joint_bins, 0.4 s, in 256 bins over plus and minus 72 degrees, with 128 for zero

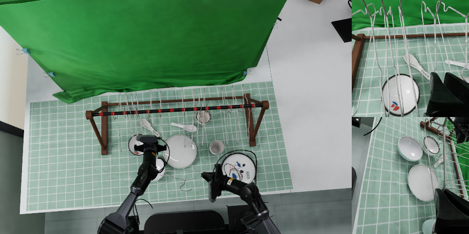R joints 22 60 -45 44 45 -103, 216 -90 230, 37 68 -64, 87 0 50, 2. L joints -32 89 -66 42 34 -56, 404 141 190, 72 -3 -69, -6 -100 -2, 14. Camera 165 41 1524, 24 -2 -97, -7 -100 0

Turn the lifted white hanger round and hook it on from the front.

128 128 128 128 128 128 0 129 102 139 84 125 224 40
